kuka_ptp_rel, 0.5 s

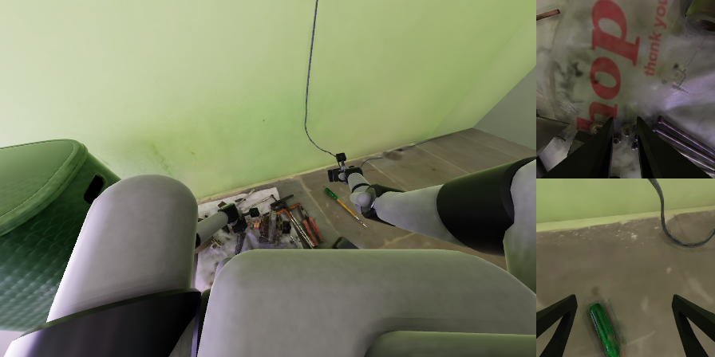R joints -28 0 24 -41 -27 18 -14, 688 -339 154, 73 -13 -67, 3 -98 22, 89. L joints -7 38 -39 -93 -22 43 -46, 425 197 17, 6 -13 -99, -92 -40 0, 21. Torso joints 14. Base. Camera 61 61 750, 70 0 -71, 0 -100 0

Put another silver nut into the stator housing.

L: PTP_REL {A1 0.20, A2 0.08, A3 0.16, A4 0.25, A5 0.01, A6 -0.36, A7 0.20}
L: GRIP(19.7)
